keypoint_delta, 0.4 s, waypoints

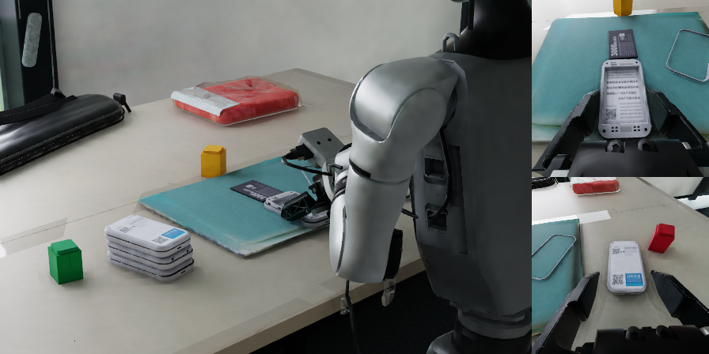R 249 517 1374, -37 50 78, 90 0 43, 73. L 54 537 1241, -54 59 60, 75 1 66, 60. Camera 550, 0 37 93, 100 0 0

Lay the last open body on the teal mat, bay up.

R500500500496500498504500502 L502503499513498512489499493
